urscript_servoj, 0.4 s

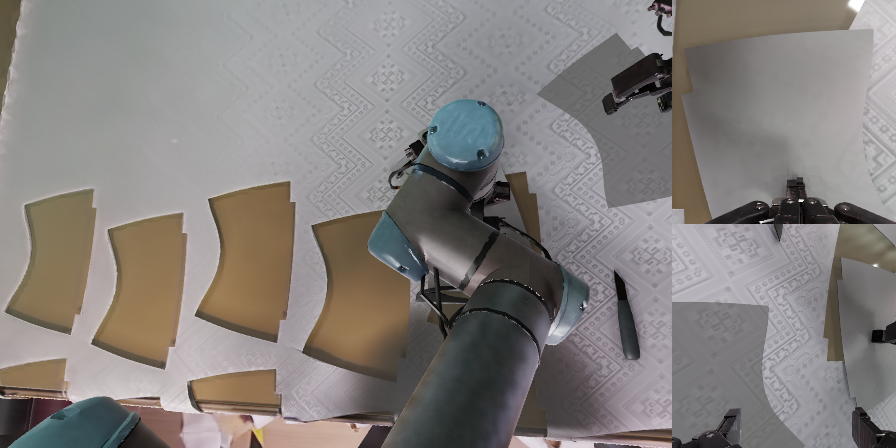R joints 90 -58 83 -110 -66 -10, 660 -89 127, -7 40 -91, -15 90 41, 87. L joints 58 -63 108 -136 -93 -32, 552 128 17, 1 -5 -100, 0 100 -5, 0. Camera 359 172 806, 20 21 -96, 4 -98 -21
servoj([1.5734, -1.0209, 1.4472, -1.9134, -1.1548, -0.1740]) # right
rq_move(2) # right
servoj([1.0098, -1.1071, 1.8908, -2.3801, -1.6152, -0.5501]) # left
rq_move(255) # left

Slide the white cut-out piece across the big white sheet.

rq_move(1) # right
servoj([1.0357, -1.1176, 1.9080, -2.3769, -1.6127, -0.5255]) # left
